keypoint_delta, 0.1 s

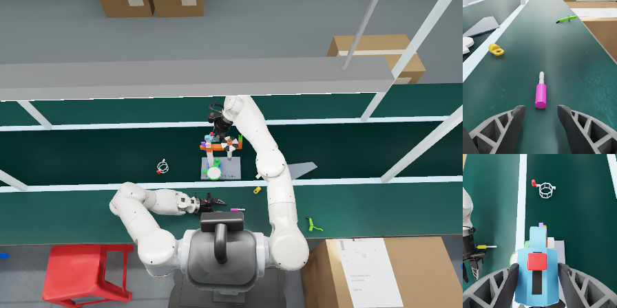R -91 1058 710, -47 88 -8, -1 8 100, 38. L -52 1358 454, 87 49 4, 5 0 -100, 35. Camera 1395, -1 86 50, 100 1 0

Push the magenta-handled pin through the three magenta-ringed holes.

R500500500499503538500497462 L511506505499500491501502500
